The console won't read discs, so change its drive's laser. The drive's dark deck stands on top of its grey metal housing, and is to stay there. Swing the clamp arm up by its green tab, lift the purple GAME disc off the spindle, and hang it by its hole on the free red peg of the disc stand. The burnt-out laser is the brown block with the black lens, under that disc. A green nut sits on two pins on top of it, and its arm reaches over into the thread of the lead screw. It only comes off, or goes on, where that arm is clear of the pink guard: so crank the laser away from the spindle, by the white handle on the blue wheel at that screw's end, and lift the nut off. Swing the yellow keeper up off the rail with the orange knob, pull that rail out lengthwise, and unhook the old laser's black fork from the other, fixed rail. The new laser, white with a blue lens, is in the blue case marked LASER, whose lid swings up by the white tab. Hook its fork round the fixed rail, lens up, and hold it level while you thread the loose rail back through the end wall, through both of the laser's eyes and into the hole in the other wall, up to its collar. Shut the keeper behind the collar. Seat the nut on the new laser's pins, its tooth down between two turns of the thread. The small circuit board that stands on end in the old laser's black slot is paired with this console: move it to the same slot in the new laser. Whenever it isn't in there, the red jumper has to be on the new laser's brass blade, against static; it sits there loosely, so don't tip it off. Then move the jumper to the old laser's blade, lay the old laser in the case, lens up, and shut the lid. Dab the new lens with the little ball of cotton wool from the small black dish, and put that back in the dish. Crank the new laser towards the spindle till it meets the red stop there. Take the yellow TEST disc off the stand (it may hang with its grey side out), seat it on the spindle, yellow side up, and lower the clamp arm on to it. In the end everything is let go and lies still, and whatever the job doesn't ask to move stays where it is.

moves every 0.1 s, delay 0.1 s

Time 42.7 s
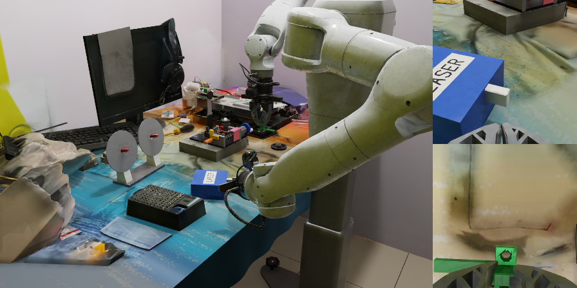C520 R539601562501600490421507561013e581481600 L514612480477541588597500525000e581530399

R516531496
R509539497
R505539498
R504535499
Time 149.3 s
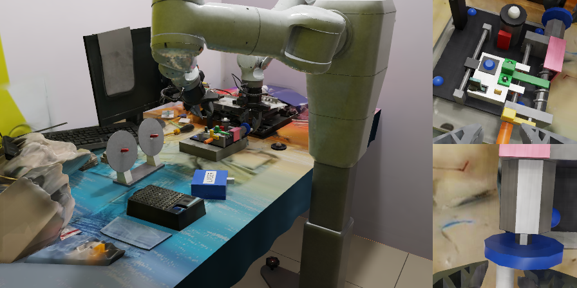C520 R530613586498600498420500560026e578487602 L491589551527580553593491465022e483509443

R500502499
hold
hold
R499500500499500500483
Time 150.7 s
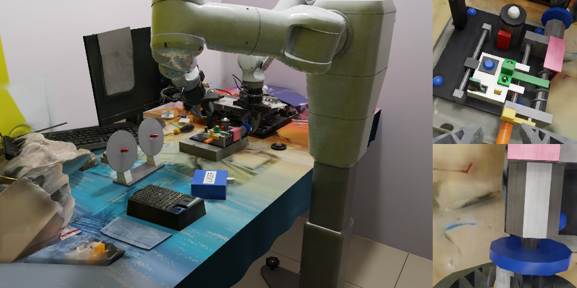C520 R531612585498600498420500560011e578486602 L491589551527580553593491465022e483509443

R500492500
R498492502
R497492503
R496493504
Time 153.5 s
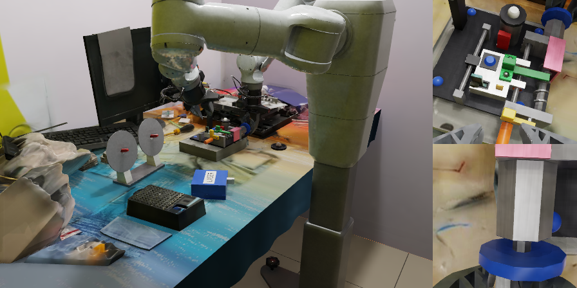C520 R530614586498600498420499560011e577488602 L491589551527580553593491465022e483509443

R504493497
R503492499
R501492500
R499493501
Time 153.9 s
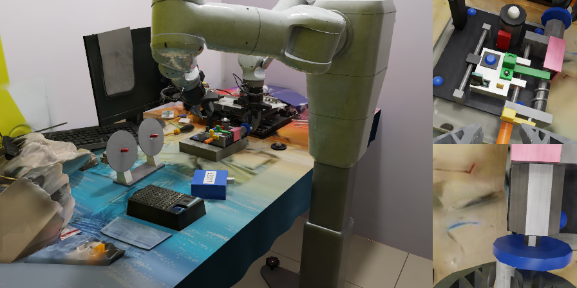C520 R531611585498600497420500560011e579486602 L491589551527580553593491465022e483509443

R498493502
R496493504
R495493505
R494495506
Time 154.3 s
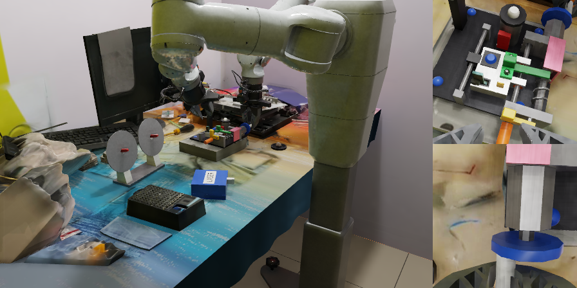C520 R530609585499600497420501560011e579485602 L491589551527580553593491465022e483509443

R493496506
R491498507
R490499509
R490502509
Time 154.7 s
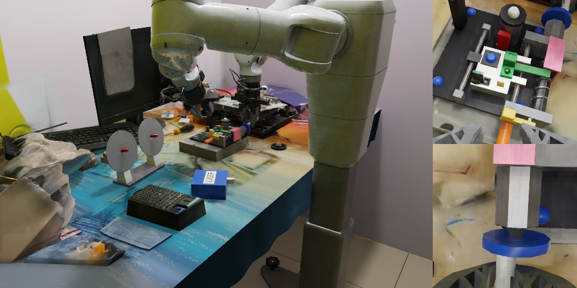C520 R528608587499600497420501560011e579484601 L491589551527580553593491465022e483509443

R494504505
R496505504
R497506504
R498507503
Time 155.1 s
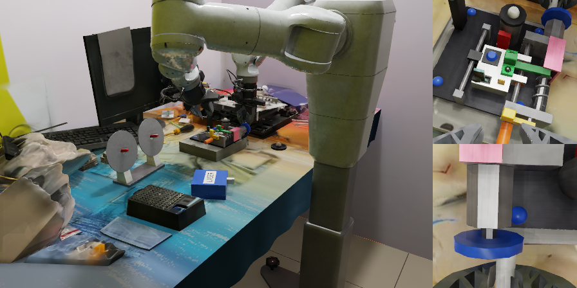C520 R526610589498600497420500560011e577486601 L491589551527580553593491465022e483509443

R499508502
R500508501
R501508500
R503508498
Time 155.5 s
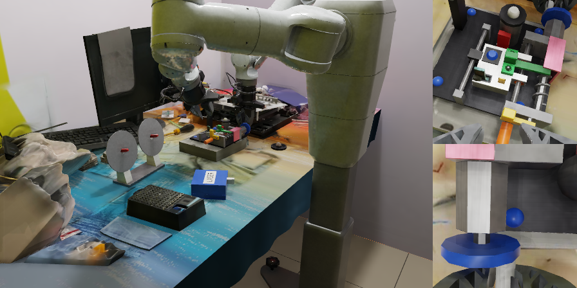C520 R525613589498600497420500560011e576488602 L491589551527580553593491465022e483509443

R504507498
R505506497
R506505496
R506503496
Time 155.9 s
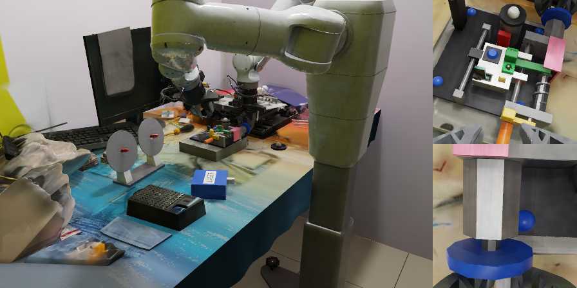C520 R527615588498600497420500560011e575489602 L491589551527580553593491465022e483509443

R507503495
R508501494
R508499494
R508497494
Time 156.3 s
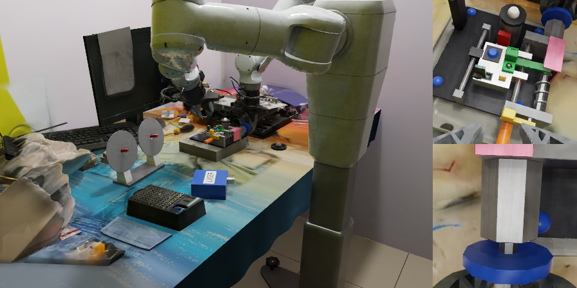C520 R529615587498600498420499560011e576489602 L491589551527580553593491465022e483509443

R507496495
R506495496
R505494497
R503493498
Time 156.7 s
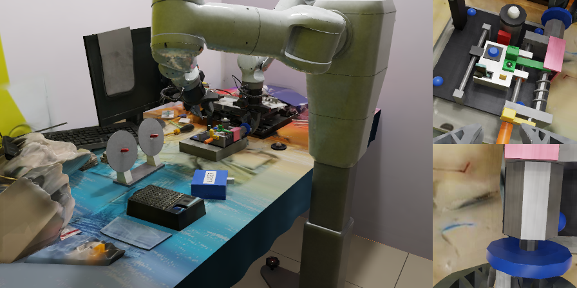C520 R530614585498600498420499560011e578487602 L491589551527580553593491465022e483509443

R501492500
R501495500
R500498500
R500499500
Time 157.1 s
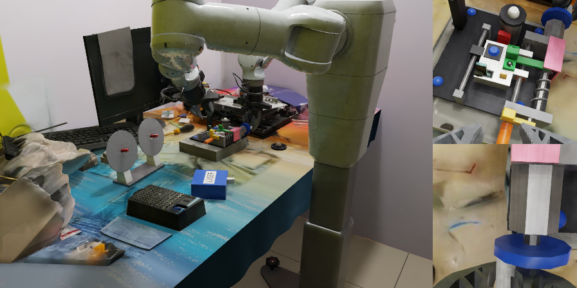C520 R531612585498600497420500560011e579486602 L491589551527580553593491465022e483509443

hold
R500496501
R499493502
R497493503
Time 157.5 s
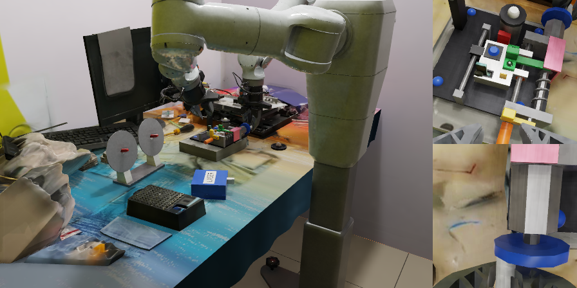C520 R531611585498600497420500560011e579486602 L491589551527580553593491465022e483509443

R496494504
R495495505
R493495506
R492497507
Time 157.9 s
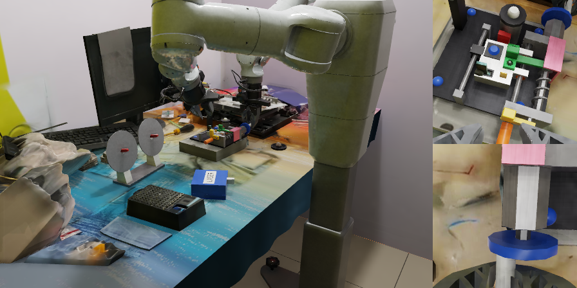C520 R530609586499600496420501560011e579485602 L491589551527580553593491465022e483509443

R491498508
R490500509
R491503508
R495505505
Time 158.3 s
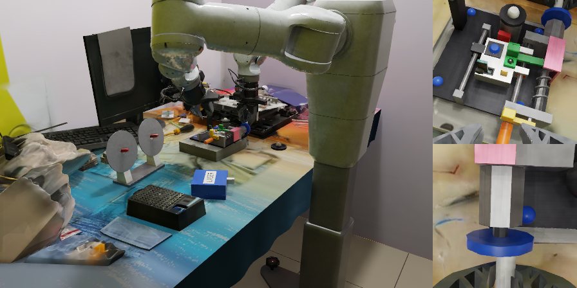C520 R527609588498600497420500560011e578485601 L491589551527580553593491465022e483509443

R496506504
R497507503
R498508502
R500508501
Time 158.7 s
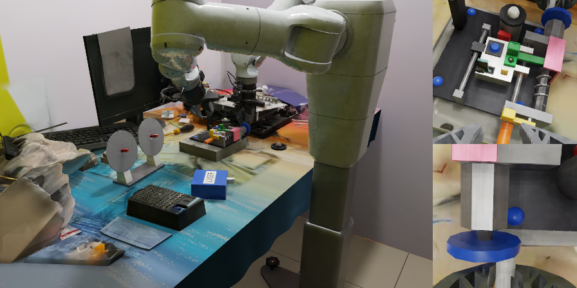C520 R525611589498600497420500560011e577487601 L491589551527580553593491465022e483509443

R501508500
R503508499
R504507498
R505506497
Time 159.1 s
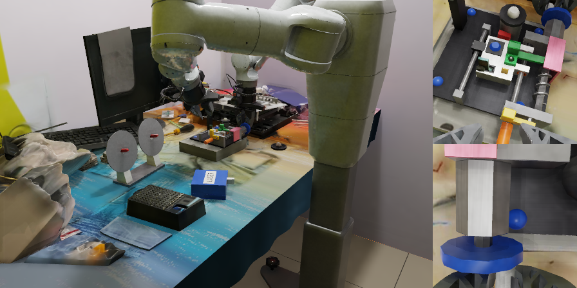C520 R526614589498600497420500560011e576488602 L491589551527580553593491465022e483509443

R506505496
R507504495
R508503495
R508501494
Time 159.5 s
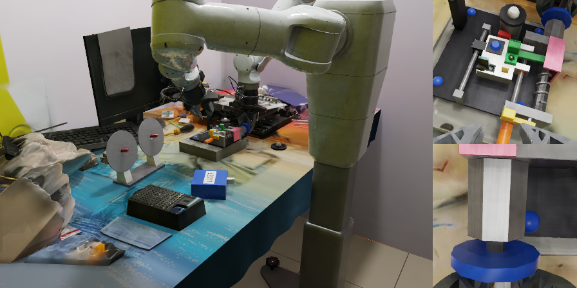C520 R527615588498600498420499560011e576489602 L491589551527580553593491465022e483509443

R508500494
R507497495
R506496496
R504497497
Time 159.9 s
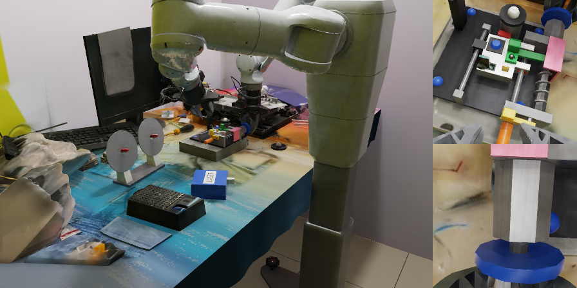C520 R530615586498600498420500560011e577488603 L491589551527580553593491465022e483509443

R502498499
hold
hold
hold
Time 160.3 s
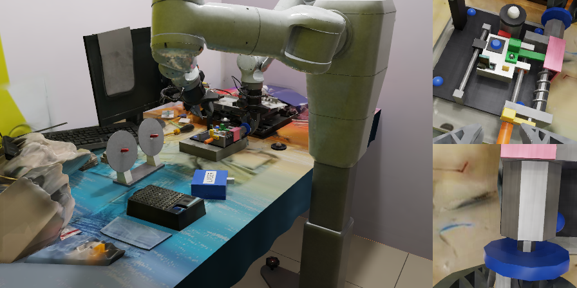C520 R530614586498600498420500560011e577488603 L491589551527580553593491465022e483509443

hold
hold
hold
hold
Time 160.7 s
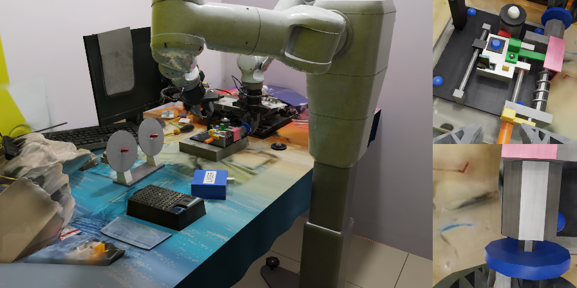C520 R530614585498600497420500560011e578488603 L491589551527580553593491465022e483509443

hold
R501500500500500500513 L495498499499501500500
R501500500500500500513 L490496498497501500500
R500495500500500501509 L473489497494503501500
R499490501 L462484494492505501500
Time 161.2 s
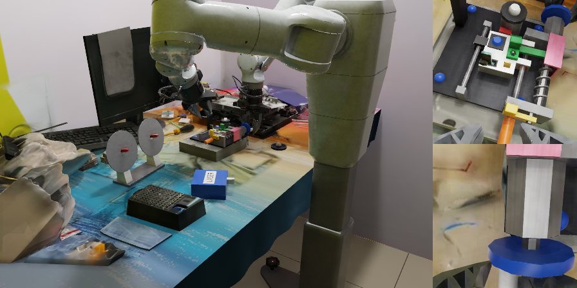C520 R531613585498600497420500560022e579486602 L488588549531583547591488461022e482506446

R499477502 L446480493490504502500
R499468503499499501500 L439480492487505502500
R498469507495500505500 L436487494488505503500
R498474512492501509500 L437496496489505503500
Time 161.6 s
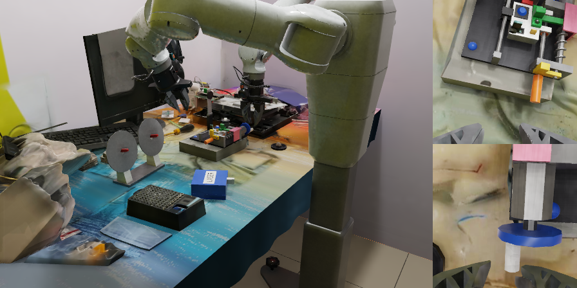C520 R531605586497600494420501560023e585483603 L470581546533589533588483456022e482501457

R501480518486501513500 L449504496490504502500
R502482521481501517500 L458508498492502501500
R504481529476503520500 L473507499495501501500
R504478533473504522500 L481506499497500501500
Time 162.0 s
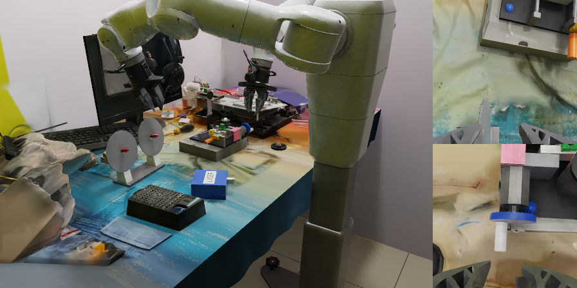C520 R532596591479593470419500559023e604484608 L452581544534592519585479452022e482503474

R504480534475505520500 L492502499
R504484531478504518500 L496502500
R504489524483503515500
R504493521487503511500 Le502494505
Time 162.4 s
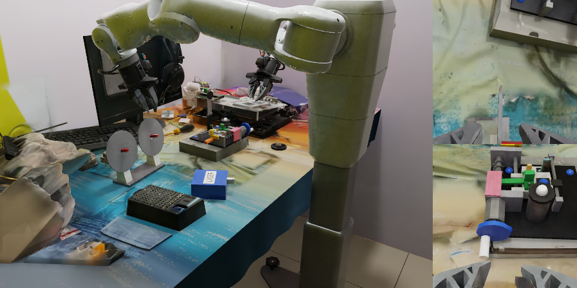C520 R534587603453565440421500562023e621498613 L448582544533593518585479453022e482504479

R502495513491501507500 Le502493505
R501499509495501504500 L497500498
R500501504
R500501502
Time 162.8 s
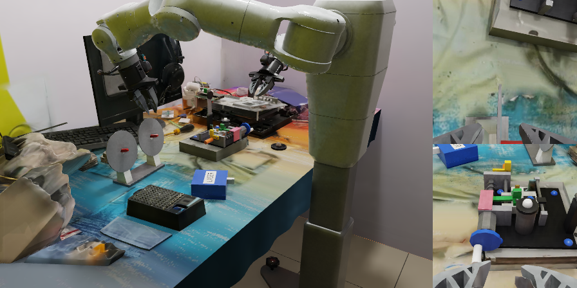C520 R534585606448556435422500562023e622502614 L449583544533593517585478453022e483503480

hold
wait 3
L502505501
L504510502
L508519502
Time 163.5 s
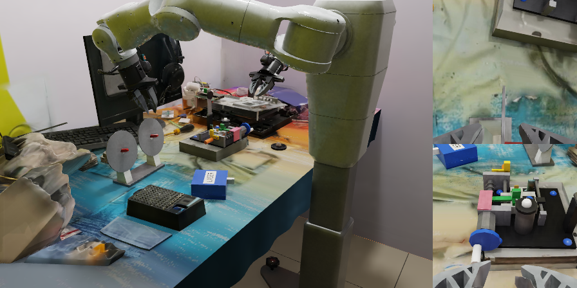C520 R534585606448556435422500563023e622502614 L448583545532593518586479453022e483504480

L510526503
L510522502
L508515501
L504507501
